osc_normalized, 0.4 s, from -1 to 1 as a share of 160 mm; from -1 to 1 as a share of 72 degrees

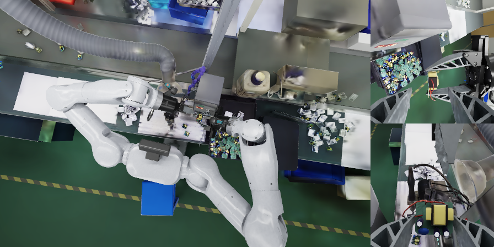R 231 -147 451, 12 77 -62, 99 -7 11, 37. L 238 -92 483, -1 -84 -54, -13 -54 83, 39. Camera 124 -97 1142, 10 2 -100, 23 -97 0

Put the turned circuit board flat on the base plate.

[-0.057, -0.492, -0.299, -0.041, 0.015, -0.015, 0.56, 0.003, 0.023, 0.016, -0.002, 0.001, 0.001, 0.03]
